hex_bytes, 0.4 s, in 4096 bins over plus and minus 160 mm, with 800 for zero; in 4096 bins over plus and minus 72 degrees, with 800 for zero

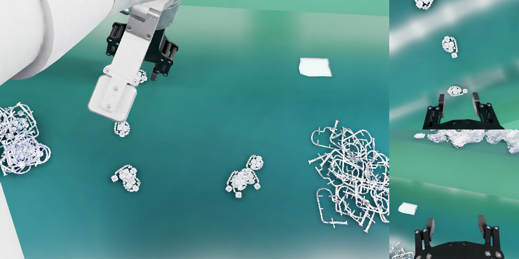R 508 558 360, -26 58 77, 94 -3 33, 71. L 65 669 355, 0 100 0, -96 0 28, 45. Camera 703, 20 91 36, 98 -21 0

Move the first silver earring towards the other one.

80080080080080080000080A7EF8DF7FF801806701
